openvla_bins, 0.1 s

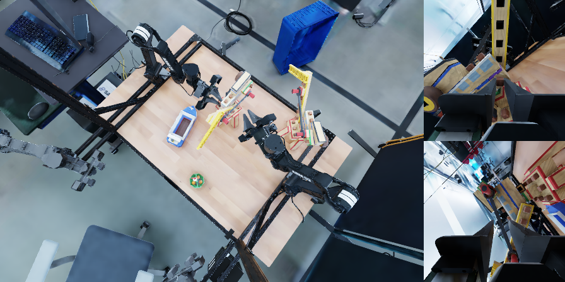R 152 -115 908, -46 -86 23, -51 47 72, 25. L 39 -182 991, 75 64 -18, -49 71 50, 13. Camera 1109, 0 -24 -97

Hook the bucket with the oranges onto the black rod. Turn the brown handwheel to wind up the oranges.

128 128 128 128 128 128 83 128 129 128 129 127 124 0
